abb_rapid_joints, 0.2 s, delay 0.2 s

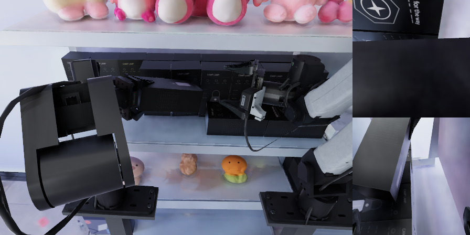R joints 7 73 13 57 -64 -87, 242 -45 196, 32 95 -2, 10 -1 100, 98. L joints 23 43 13 1 61 -65, 246 172 163, 72 -65 -24, 19 -14 97, 66. Camera -315 60 499, 80 4 -59, 6 -100 0
T_ROB_R: MoveAbsJ [7.2,72.7,12.9,57.2,-64.1,-86.6], vmax, fine, tool0;
T_ROB_R: g_MoveTo 98.2;
T_ROB_L: MoveAbsJ [22.8,43.4,12.7,1.1,61.2,-64.8], vmax, fine, tool0;
T_ROB_L: g_MoveTo 65.7;

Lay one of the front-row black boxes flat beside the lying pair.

T_ROB_L: MoveAbsJ [23.1,61.8,10.6,26.8,79.5,-76.1], vmax, fine, tool0;
T_ROB_L: g_MoveTo 49.8;
